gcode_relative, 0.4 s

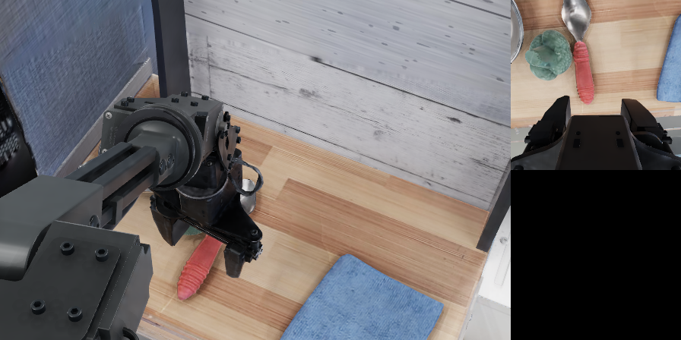R 281 71 68, -1 0 -100, -8 -100 0, 50. Camera 0 -115 626, 53 26 -81, 44 -90 0

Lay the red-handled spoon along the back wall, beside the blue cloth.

G91 G1 X0.5 Y5.9 Z-15.4 A0.2 B0.4 C0.1 S50.0
